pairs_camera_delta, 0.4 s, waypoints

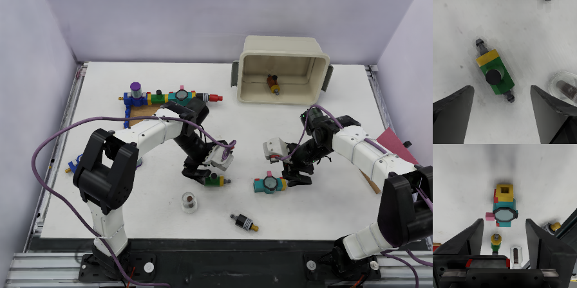R 208 87 960, -54 47 70, 9 86 -51, 63. L -22 84 972, 55 66 50, -46 75 -49, 63. Camera 954, 1 -52 -85

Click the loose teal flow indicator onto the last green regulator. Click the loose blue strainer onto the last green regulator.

R: position x=-8 y=+13 z=+28 rotation rx=-0.1 ry=+1.8 rz=-0.1 grip=+1 | L: position x=-59 y=-35 z=-23 rotation rx=+1.6 ry=-5.7 rz=-9.1 grip=+1
